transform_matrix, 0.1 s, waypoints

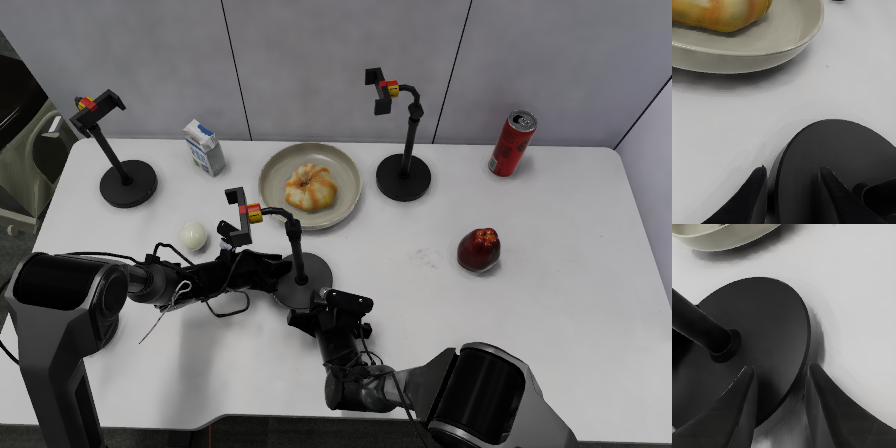R 318 36 24, 82 24 -53, 0 -91 -41, 22. L 386 119 23, 48 -69 -54, -57 -71 40, 23. Camera -9 -4 846, 51 2 -86, 4 -100 -1
right matrix: 0.578 -0.001 0.816 0.318 -0.334 -0.913 0.235 0.036 0.745 -0.409 -0.528 0.024; gripper: 0.022
left matrix: 0.663 -0.575 0.480 0.386 -0.116 -0.712 -0.692 0.119 0.740 0.403 -0.539 0.023; gripper: 0.023

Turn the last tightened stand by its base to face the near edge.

right matrix: 0.669 0.247 0.701 0.335 -0.155 -0.876 0.457 0.033 0.727 -0.414 -0.548 0.020
left matrix: 0.687 -0.401 0.606 0.343 0.037 -0.814 -0.580 0.109 0.725 0.421 -0.545 0.018; gripper: 0.022
